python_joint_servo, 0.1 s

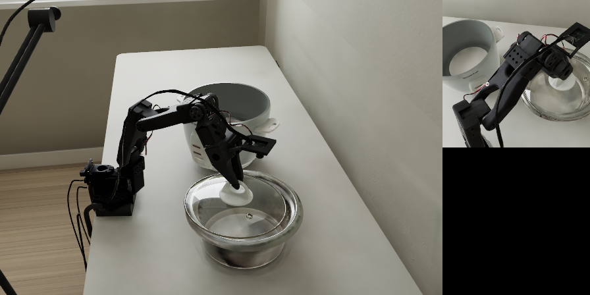R joints 28 18 -42 87 93, 252 -126 159, 37 -24 -90, -42 -90 7, 8. Camera 206 -766 661, 2 83 -56, 100 -2 0
arm.servo_j([0.484, 0.310, -0.737, 1.513, 1.620])
arm.gripper.move(0.008)

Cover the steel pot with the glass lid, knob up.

arm.servo_j([0.460, 0.309, -0.793, 1.518, 1.631])
arm.gripper.move(0.000)
